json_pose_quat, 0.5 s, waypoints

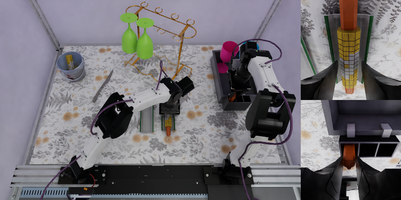R 333 -356 126, 14 0 -99, 0 -100 0, 20. L 280 -65 30, 25 0 -97, -3 -100 0, 41. Camera -173 11 945, 50 1 -86, 1 -100 -1
{"right": {"position": [0.333, -0.356, 0.126], "rotation": [0.001, -0.997, 0.000, -0.072], "gripper": 0.020}, "left": {"position": [0.280, -0.065, 0.030], "rotation": [0.000, -0.992, 0.014, -0.127], "gripper": 0.041}}

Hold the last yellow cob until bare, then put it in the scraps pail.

{"right": {"position": [0.333, -0.355, 0.126], "rotation": [0.001, -0.998, -0.005, -0.068], "gripper": 0.036}, "left": {"rotation": [0.000, -0.992, 0.015, -0.127], "gripper": 0.015}}
